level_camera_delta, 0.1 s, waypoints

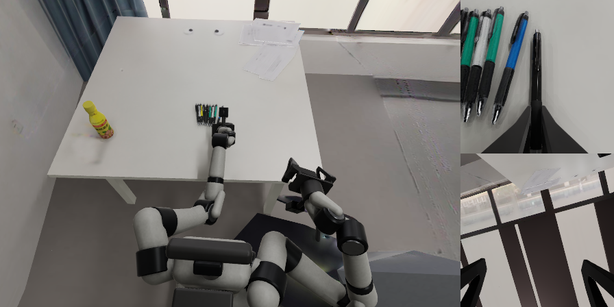R 234 665 370, 6 36 93, -94 -28 17, 89. L -12 1002 775, 4 61 79, 100 0 -5, 9. Camera 1015, 2 85 53, 100 -2 0

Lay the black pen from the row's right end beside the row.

L503482499500500500491
